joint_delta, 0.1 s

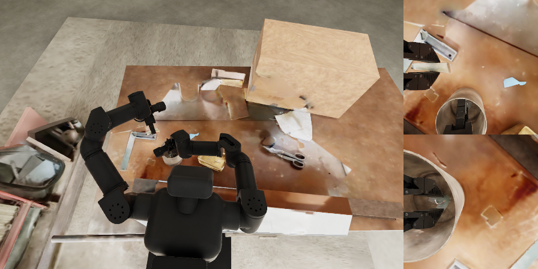R joints -75 -1 100 -81 -5 44 59, 420 166 37, 8 16 -98, 78 60 16, 26. L joints -120 40 -128 -88 62 61 -46, 509 282 169, 0 0 -100, -87 -50 0, 20. Camera -150 -45 1297, 51 2 -86, 8 -100 2

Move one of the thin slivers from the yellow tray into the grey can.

R492496497489497506506501 L500500500500500500500480
